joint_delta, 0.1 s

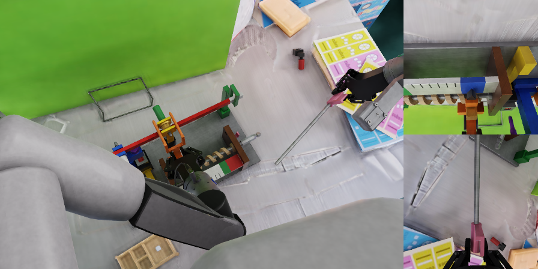R joints -49 105 8 -96 -1 -24 23, 368 -366 153, 26 34 -90, 80 45 40, 16. L joints -83 2 139 -109 53 55 -79, 362 38 124, 72 11 -68, -15 99 0, 16. Camera 117 64 928, 32 -11 -94, -32 -95 0

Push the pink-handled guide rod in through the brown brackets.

R404543550524591559458484 L500500500500500500500484
